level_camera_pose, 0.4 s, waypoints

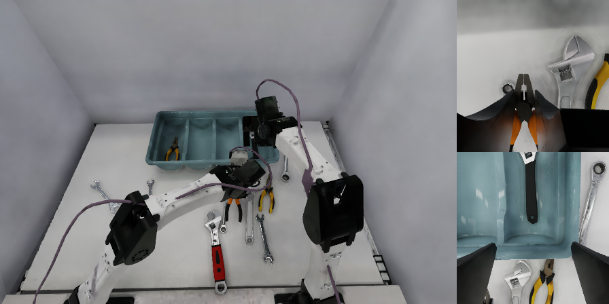R 123 635 552, -1 73 68, 100 0 2, 92. L 23 737 408, 1 77 63, 100 3 -4, 24. Camera 799, 0 79 62, 100 0 0
R531659388499573568600500502092 L506684352501577563600503496024

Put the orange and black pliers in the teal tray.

R532663378502579562600500497077 L500665362512572568599489494000
